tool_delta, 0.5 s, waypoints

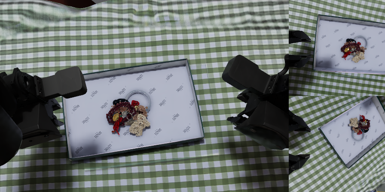R 211 759 205, -31 94 15, 45 0 89, 50. L -203 771 194, 20 98 5, 24 0 -97, 31. Camera 904, 0 95 30, 100 0 0

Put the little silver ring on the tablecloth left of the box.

R500500500500500500499 L619500551486496570499
